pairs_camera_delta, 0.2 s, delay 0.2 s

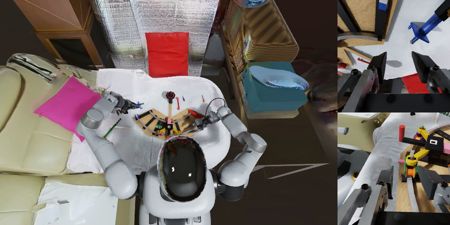R 147 137 1342, -84 46 30, -29 -84 46, 39. L -261 -55 1442, 46 9 88, -70 -57 43, 43. Camera 1396, -1 -47 -88

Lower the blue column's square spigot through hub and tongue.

R: position x=+0 y=+0 z=+0 grip=+1 | L: position x=-13 y=+1 z=+31 rotation rx=+8.3 ry=-9.6 rz=+12.0 grip=+1
